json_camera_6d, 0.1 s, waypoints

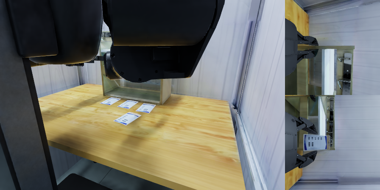R 25 -211 722, 37 -37 85, 93 12 -35, 73. L -246 -225 970, 42 -17 89, 91 13 -40, 13. Camera 329, 0 -95 -31
{"right": {"position": [0.025, -0.211, 0.722], "rotation": [-0.025, -0.922, -0.387, 0.929, 0.122, -0.350], "gripper": 0.073}, "left": {"position": [-0.246, -0.225, 0.970], "rotation": [0.050, -0.976, -0.212, 0.908, 0.133, -0.398], "gripper": 0.013}}

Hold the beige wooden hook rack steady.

{"right": {"position": [0.031, -0.212, 0.731], "rotation": [-0.025, -0.919, -0.393, 0.928, 0.126, -0.352], "gripper": 0.033}, "left": {"position": [-0.246, -0.224, 0.970], "rotation": [0.050, -0.978, -0.204, 0.907, 0.130, -0.400], "gripper": 0.000}}
